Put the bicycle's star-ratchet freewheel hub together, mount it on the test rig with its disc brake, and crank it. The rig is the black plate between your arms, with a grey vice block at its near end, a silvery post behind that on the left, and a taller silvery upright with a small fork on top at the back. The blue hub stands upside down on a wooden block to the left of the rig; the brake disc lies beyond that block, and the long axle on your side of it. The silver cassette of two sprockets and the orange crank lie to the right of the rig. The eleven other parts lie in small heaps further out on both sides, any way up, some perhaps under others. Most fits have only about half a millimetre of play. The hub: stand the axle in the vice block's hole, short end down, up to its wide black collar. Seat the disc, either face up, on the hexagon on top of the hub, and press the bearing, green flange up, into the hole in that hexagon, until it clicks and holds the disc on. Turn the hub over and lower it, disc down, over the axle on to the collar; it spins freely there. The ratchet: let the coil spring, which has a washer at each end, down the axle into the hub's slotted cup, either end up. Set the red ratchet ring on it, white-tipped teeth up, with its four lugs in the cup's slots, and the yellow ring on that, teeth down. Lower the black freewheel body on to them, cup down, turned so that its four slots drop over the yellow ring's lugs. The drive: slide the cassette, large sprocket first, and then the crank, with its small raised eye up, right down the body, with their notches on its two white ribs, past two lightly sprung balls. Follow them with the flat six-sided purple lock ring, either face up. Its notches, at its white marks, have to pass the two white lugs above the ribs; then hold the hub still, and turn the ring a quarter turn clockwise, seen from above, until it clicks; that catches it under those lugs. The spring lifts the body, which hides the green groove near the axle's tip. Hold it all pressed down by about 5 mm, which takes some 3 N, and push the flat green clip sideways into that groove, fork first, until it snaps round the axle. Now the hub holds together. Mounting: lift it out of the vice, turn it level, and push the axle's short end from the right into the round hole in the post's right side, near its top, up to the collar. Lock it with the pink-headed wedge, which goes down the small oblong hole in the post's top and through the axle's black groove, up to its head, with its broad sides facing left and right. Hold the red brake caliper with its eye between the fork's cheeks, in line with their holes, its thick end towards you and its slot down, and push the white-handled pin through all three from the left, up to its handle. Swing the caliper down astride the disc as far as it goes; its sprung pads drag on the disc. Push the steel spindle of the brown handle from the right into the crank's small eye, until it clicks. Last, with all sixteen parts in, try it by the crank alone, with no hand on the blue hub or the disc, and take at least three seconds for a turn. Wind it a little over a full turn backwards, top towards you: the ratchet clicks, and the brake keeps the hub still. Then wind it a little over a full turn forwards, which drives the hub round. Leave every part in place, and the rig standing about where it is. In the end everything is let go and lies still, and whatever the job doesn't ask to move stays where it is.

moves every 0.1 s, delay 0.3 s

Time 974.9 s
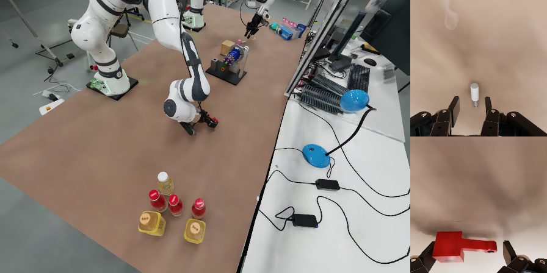C556 R522689411555570546437500578088e442558455 L603681643462591483541500409039e540541675

R500501500499500501460
R499501501499500501460
hold
hold
R498501501
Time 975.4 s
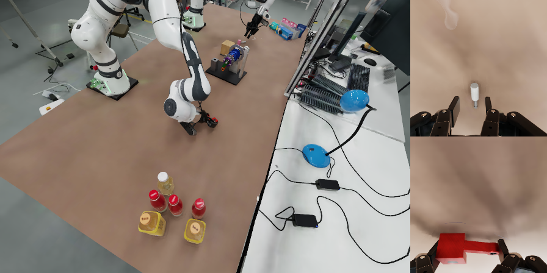C556 R522690411555570544437500578077e442558455 L603681643462591482541500409039e540541675

R498501501
R498501501
R498501501
R497501501
R497501501
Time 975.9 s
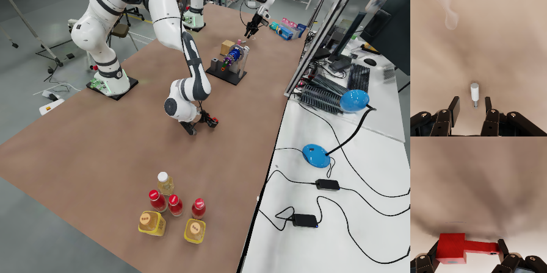C556 R522690411555571544437501578077e442558455 L603681643462591483541500409039e540541675

R497501501
R497501501
R497501501
R497501501
R497501501
R497501501
R497501501
R497501501
R497501501
R497494501
R497486501
R498481501499498499490
R500477500497496496490
R504476500492492492490
R506476499488487487490
R507477499484483485490
R507478499483482483490
